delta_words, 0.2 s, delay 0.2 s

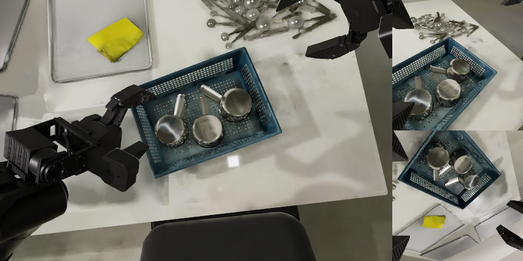R 121 575 310, -74 67 2, -58 -65 49, 108. L -144 616 156, 47 75 47, -27 63 -73, 108. Camera 857, -9 97 20, 100 9 0

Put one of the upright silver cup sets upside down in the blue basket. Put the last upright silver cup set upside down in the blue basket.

done
